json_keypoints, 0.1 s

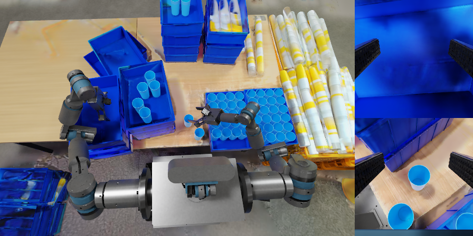R 417 -56 236, 39 56 -73, 82 -57 1, 86. L 419 410 333, 3 1 -100, -100 0 -3, 93. Camera 1 55 1271, 36 -2 -93, -5 -100 0
{"right": {"points": [370.2, -123.4, 324.1, 373.9, -26.2, 236.1, 460.9, -86.7, 236.7]}, "left": {"points": [415.5, 408.7, 452.6, 362.7, 409.5, 331.1, 475.2, 409.6, 334.3]}}

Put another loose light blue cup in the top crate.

{"right": {"points": [372.0, -130.1, 267.7, 379.3, -33.3, 178.9, 464.6, -99.2, 179.5]}, "left": {"points": [415.7, 408.7, 452.5, 362.8, 409.4, 330.9, 475.2, 409.5, 334.1]}}
